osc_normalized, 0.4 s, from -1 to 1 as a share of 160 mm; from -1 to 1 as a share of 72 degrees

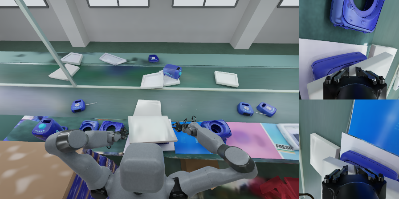R 505 -248 148, 49 43 -76, -75 -23 -61, 16. L 427 162 144, 55 -27 -79, 83 16 53, 16. Camera -64 -68 1191, 65 4 -76, 4 -100 -1

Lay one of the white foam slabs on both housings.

[0.009, -0.007, -0.077, 0.000, 0.000, 0.000, 0.66, 0.008, -0.003, -0.072, 0.000, 0.000, 0.000, 0.65]
